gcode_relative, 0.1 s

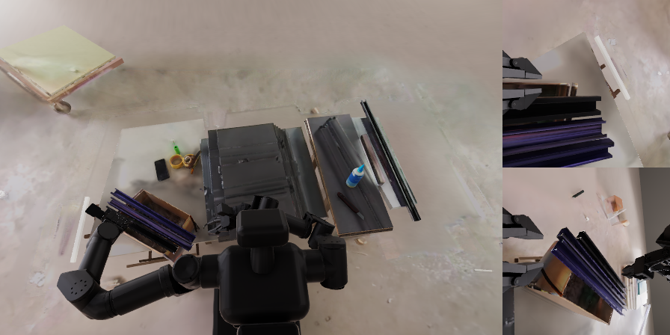R 246 207 48, -16 84 -53, 99 14 -8, 34. L 282 669 23, 23 41 -88, 87 -49 -1, 13. Camera -144 43 1265, 50 -3 -86, -5 -100 0

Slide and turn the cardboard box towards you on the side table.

T1 G91 G1 X0.4 Y-0.1 Z0.3 A0.0 B0.0 C0.0 S32.9
T2 G91 G1 X0.0 Y0.1 Z-0.9 A0.0 B0.0 C0.0 S12.6
